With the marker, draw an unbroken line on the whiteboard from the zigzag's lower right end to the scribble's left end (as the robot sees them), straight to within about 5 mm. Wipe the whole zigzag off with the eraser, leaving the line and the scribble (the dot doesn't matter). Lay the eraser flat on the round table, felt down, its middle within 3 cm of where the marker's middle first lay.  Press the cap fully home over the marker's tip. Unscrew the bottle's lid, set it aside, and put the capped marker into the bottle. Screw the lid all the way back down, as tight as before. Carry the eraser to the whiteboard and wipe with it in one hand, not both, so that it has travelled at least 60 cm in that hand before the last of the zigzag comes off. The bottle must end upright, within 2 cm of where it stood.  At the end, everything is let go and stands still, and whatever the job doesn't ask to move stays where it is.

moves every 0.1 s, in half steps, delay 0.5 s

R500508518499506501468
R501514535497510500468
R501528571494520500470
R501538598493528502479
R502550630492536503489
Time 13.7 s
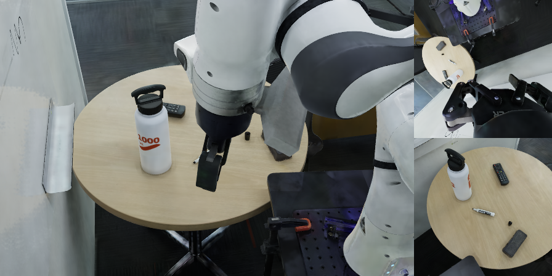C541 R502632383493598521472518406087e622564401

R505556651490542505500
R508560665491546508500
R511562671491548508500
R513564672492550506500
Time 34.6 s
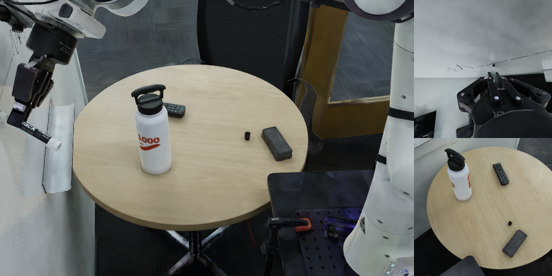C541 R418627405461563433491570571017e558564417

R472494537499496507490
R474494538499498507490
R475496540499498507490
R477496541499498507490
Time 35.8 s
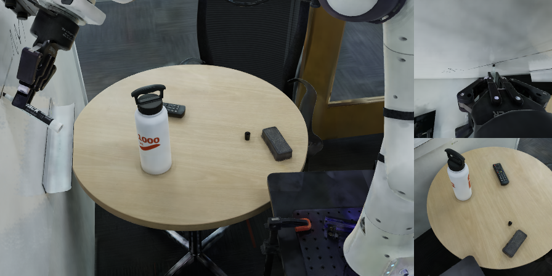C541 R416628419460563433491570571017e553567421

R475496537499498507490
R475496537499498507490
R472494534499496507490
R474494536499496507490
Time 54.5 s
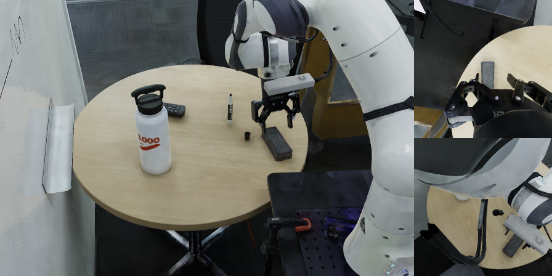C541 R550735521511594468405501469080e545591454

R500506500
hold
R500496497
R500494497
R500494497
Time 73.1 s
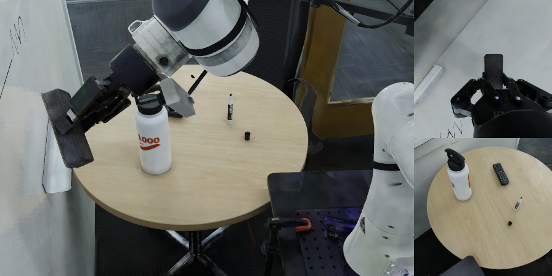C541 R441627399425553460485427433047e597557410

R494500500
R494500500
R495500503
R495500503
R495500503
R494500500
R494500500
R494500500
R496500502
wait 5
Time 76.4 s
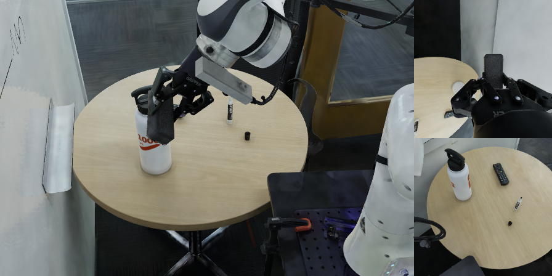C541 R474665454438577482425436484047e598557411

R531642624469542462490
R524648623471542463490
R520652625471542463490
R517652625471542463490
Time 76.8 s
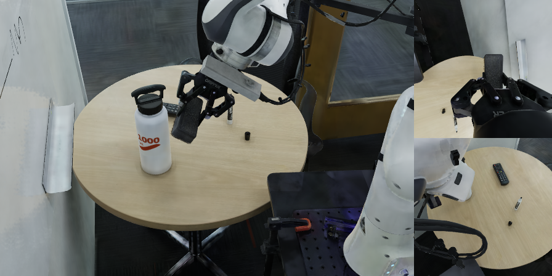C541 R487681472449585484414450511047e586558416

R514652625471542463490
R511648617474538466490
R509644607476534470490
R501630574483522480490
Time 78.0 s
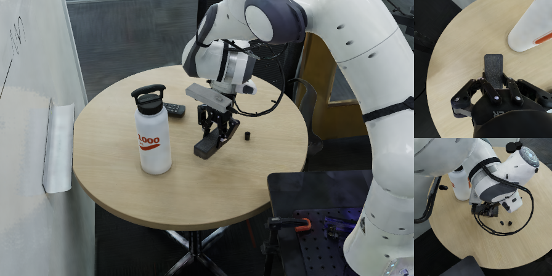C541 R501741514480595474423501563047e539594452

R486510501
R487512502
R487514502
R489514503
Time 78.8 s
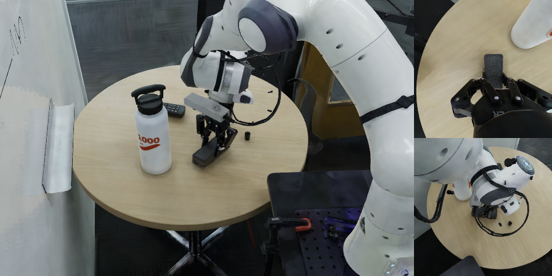C541 R500749514480594473424503564047e537600455

R489504503503498505490
R489504503503498505490
R489504503503498505490
R490504502
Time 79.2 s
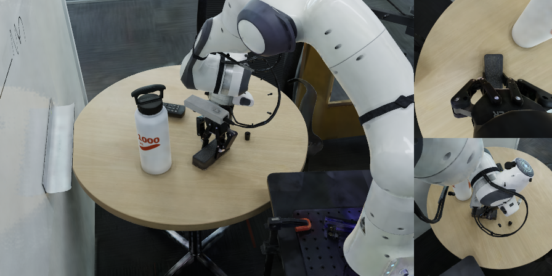C541 R500750514480594473424503565047e537601456

R492504500
R496504499
R497502500
hold
R499502499500500500520
R499502499500500500520
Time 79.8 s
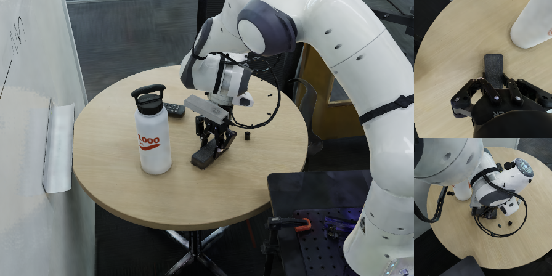C541 R499750515479594474424501564047e537601456

R499502499500500500520
R500502500500500500515
R501496501500500500506
R501492501
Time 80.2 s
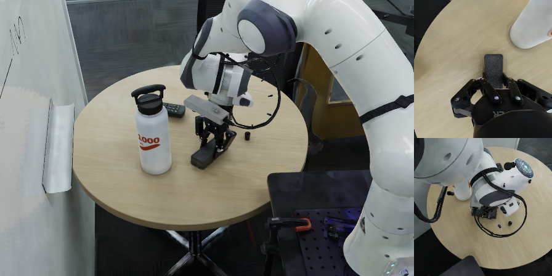C541 R498750515478594474423500564047e537602456

R501490501
R503490500
R504492498
R504492498
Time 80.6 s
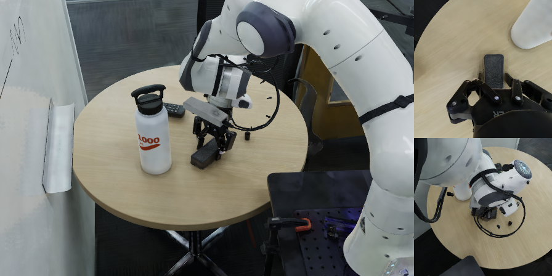C541 R498752515478594474423500564068e536602456

R503492497
R503492497
R501492496
R502494494
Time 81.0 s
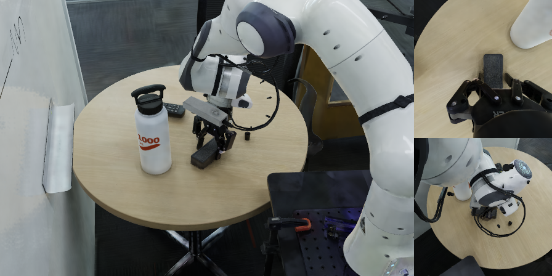C541 R498752515478594474423500564068e536603456

R504476493
R505456491
R518432500507494493500
R533414505513490485500
R577420525523484477500
R613434544528484474500
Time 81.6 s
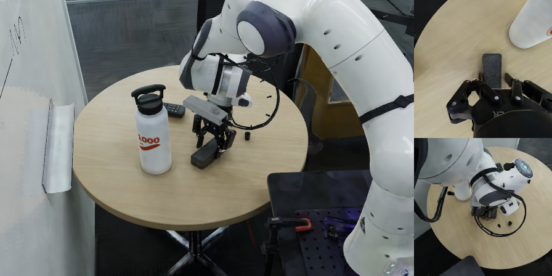C541 R497751516478594475423499564068e537601456

R634452555532484473500
R639464560531484474500
R613476547527484479500
R586484536523486483500
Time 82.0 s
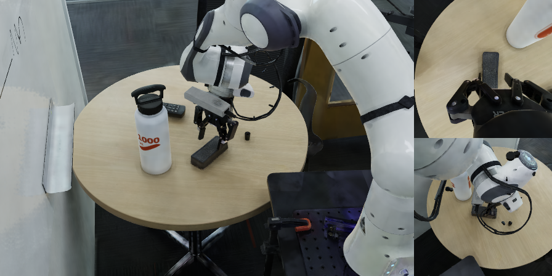C541 R500743519481596478421498561068e538597454

R546504517515488489500
R519522506509492492500
R504526501505494494500
R497528503504496496500
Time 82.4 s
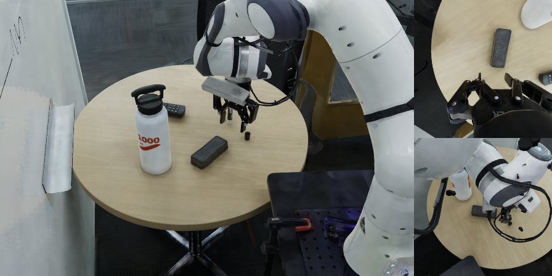C541 R521734530495600493416499554068e541590450

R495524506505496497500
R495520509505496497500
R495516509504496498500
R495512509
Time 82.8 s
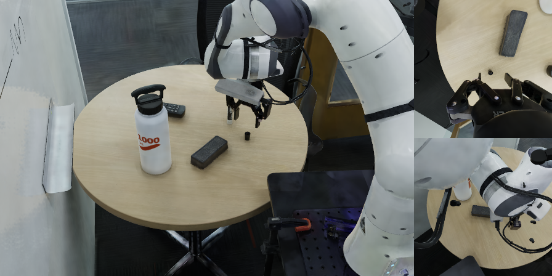C541 R528735531498600498414500552068e542589450

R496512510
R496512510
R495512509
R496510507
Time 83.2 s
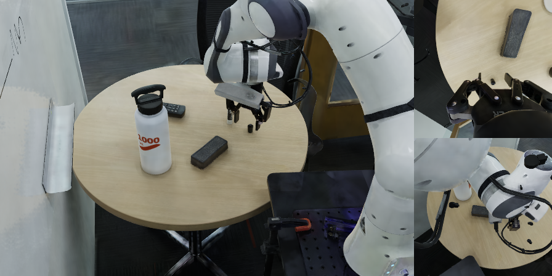C541 R528737531499600498414500551068e541590450

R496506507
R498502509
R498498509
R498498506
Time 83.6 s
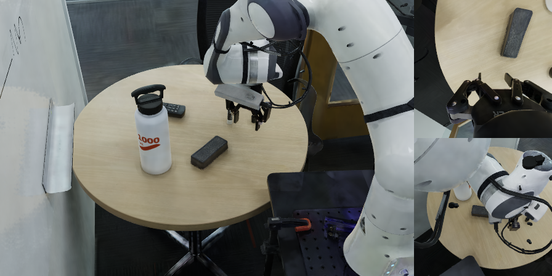C541 R528737531500600499414500550068e541590450

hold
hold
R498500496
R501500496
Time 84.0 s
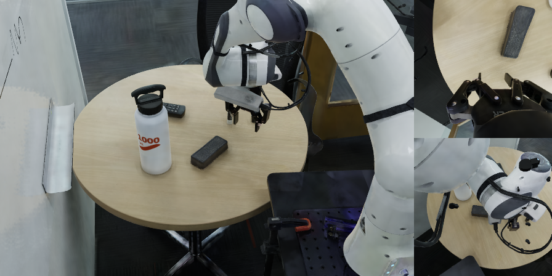C541 R527738531500600500413500550068e541591450

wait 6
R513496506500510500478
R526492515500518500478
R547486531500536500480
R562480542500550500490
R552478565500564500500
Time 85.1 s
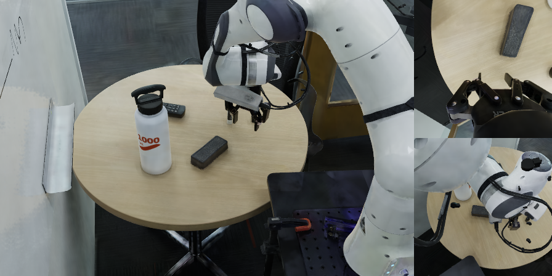C541 R527738532500600500413500550068e541591451

R536480583500574500500
R507488592500572500500
R484496593501566499500
R476514575501548499500
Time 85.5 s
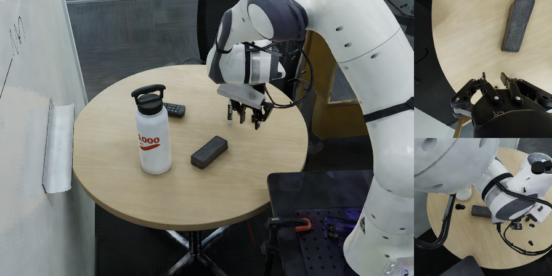C541 R532738534500600500418500557046e542591452

R474528557501532499500
R482534535501520499500
R489532522501512499500
R490520515501510501500
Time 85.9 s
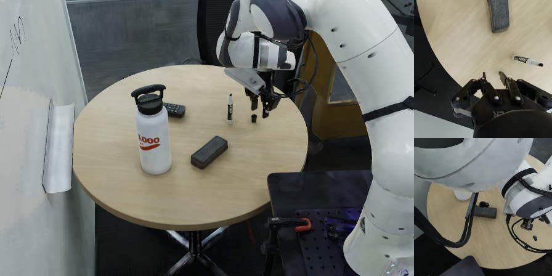C541 R538733545500600499440501580046e543593455

R489510512501508501500
R488502511501508501500
R488500508501508501500
R489500506500506503500
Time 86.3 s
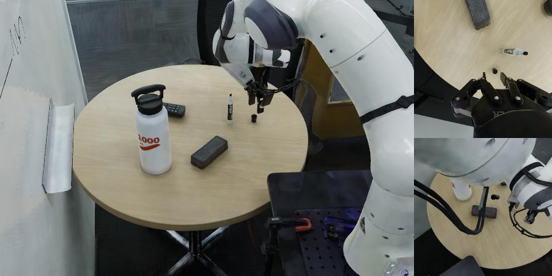C541 R536736552501600499452501588046e541599458

R489500506500506503500
R490500505
R495502503
R496502502
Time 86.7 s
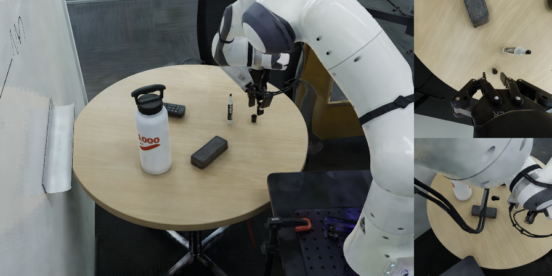C541 R536738552501600499453501588046e540601459

hold
hold
hold
hold
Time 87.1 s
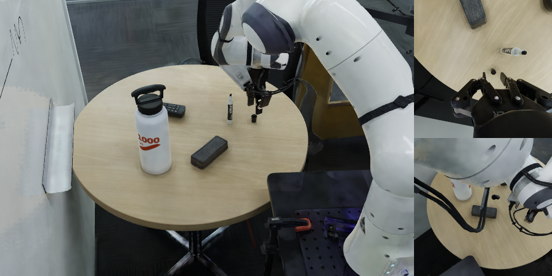C541 R535738553500600500455501589046e540602459

R505516507
R506532514
R507550517
R507562517
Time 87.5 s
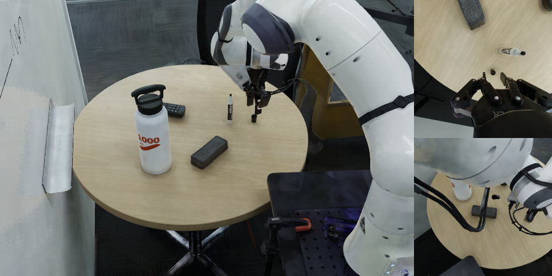C541 R535738553500600499456500590046e540602460

R504558514
R502548513
R501534514506496500500
R499524513507496498500
R501514511506496500500
R501506511506496500500
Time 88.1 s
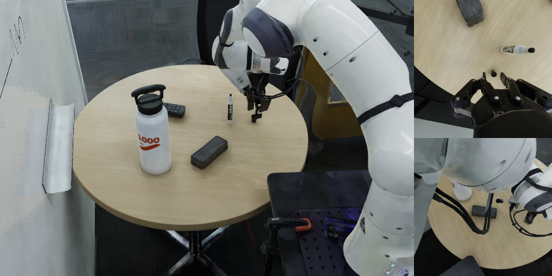C541 R536744554499600498457502590046e540606462

R502502510506496500500
R503500511506496500500
R503500508506496500500
R503500508506496500500
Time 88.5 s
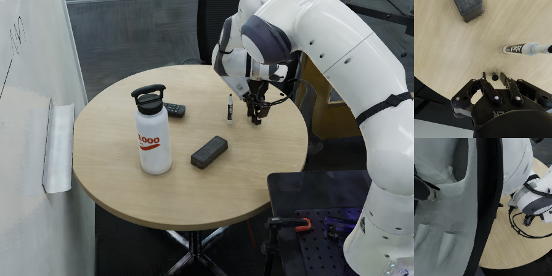C541 R536750554500600497457502590046e540610464

R503502505504496498500
hold
hold
hold
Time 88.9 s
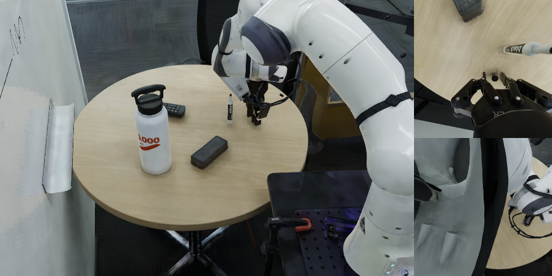C541 R535750555500600498457502590046e540611464

hold
hold
hold
hold
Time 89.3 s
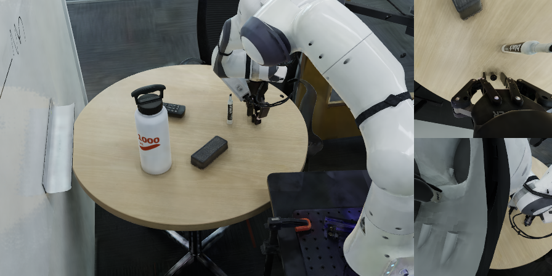C541 R536751556500600500456500590046e540611464

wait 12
R500496500500500500460
R500496500500500500460
R500496500500500500460
R500498500500500500465
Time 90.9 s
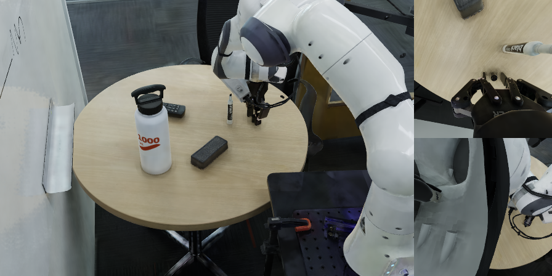C541 R536751556500600500455500590046e540611464

R501498499500500500474
R501498499500500500482
R501498499500500500482
R499498499499500501482
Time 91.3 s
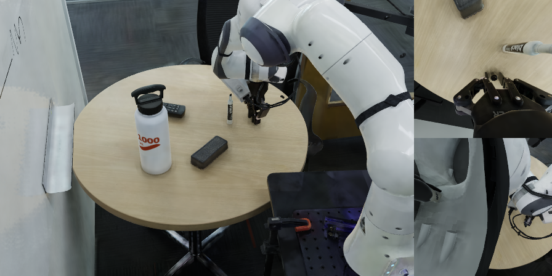C541 R536751556500600500455500590026e540611464

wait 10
R499480499
R500458500
R490422499
R483394498
R458364493
R437346487
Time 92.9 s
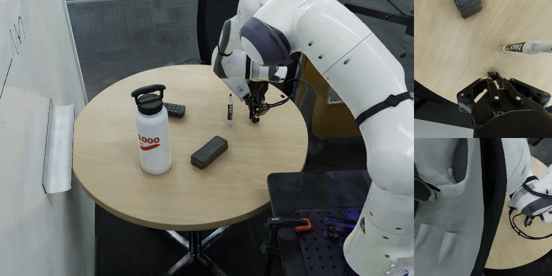C541 R536750556500600500456500590018e540611464

R422340482500502494490
R418340481501504493490
R431364484501506493490
R446388489501506493490
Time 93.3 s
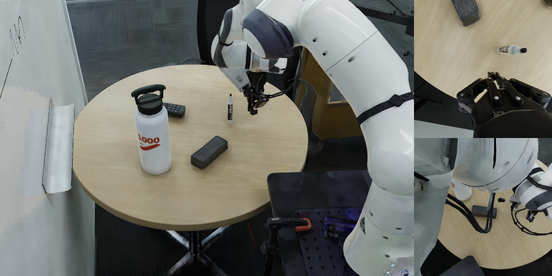C541 R533741557498600500455499589018e541605462

R473450497501506493490
R490504505502506491490
R505534510502506491490
R506546511504506490490
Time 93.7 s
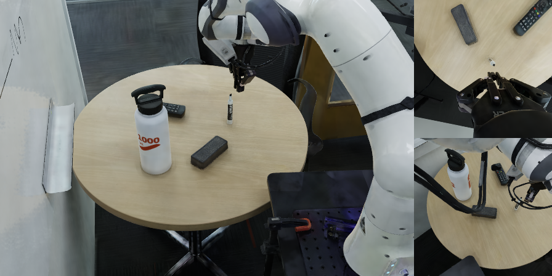C541 R521717556497600499453499588018e541594454

R504544514504506490490
R500538518504506493490
R497532521505506494490
R494528524507506495490
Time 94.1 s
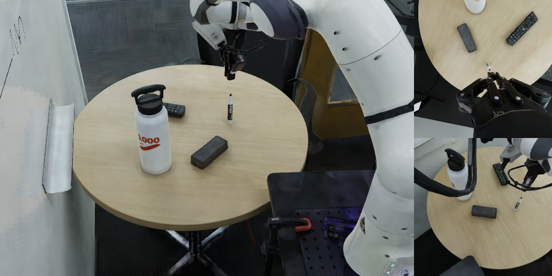C541 R515707553496600498454499589018e542589450

R493528526508506497490
R493530526508506497490
R493532526508506497490
R494532524507506495490
